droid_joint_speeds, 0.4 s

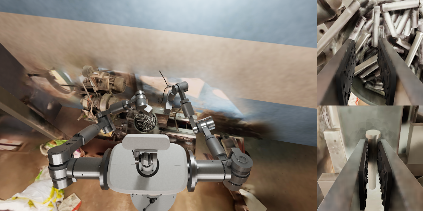R joints 154 -98 -110 -57 25 113 128, 540 -93 228, 4 16 -99, -99 17 -1, 7. L joints -136 -101 156 -91 -35 115 -43, 482 89 275, 12 2 -99, -58 -81 -9, 19. Camera -126 -36 1414, 51 0 -86, 2 -100 1

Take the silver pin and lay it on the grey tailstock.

[0.02, 0.02, -0.02, 0.09, 0.02, -0.04, -0.09, 1.00, 0.06, -0.02, -0.01, -0.03, 0.13, 0.08, 0.34, 0.82]
